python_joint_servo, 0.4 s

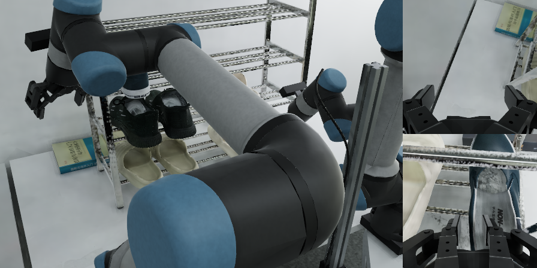R joints -191 -96 152 -181 -77 -15, 420 -188 139, 59 11 -80, 14 -99 -3, 27. L joints -176 -129 122 -111 -82 -14, 311 493 401, 46 18 -87, 36 -93 0, 85. Camera -544 555 787, 79 -37 -49, -42 -91 0
right.servo_j([-3.334, -1.673, 2.660, -3.160, -1.352, -0.255])
right.gripper.move(0.027)
left.servo_j([-3.066, -2.255, 2.123, -1.942, -1.424, -0.252])
left.gripper.move(0.085)

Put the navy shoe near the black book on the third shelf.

right.servo_j([-3.324, -1.613, 2.650, -3.216, -1.359, -0.246])
